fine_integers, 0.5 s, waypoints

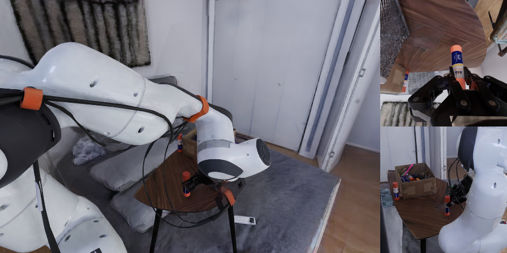R 352 -27 83, 6 71 -71, -100 8 0, 26. Camera -76 -338 581, 73 51 -45, 56 -83 -1
35153,-2712,8253,-16770,18157,6935,2631

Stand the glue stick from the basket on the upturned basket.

37486,-4388,20980,-16839,18133,7009,20
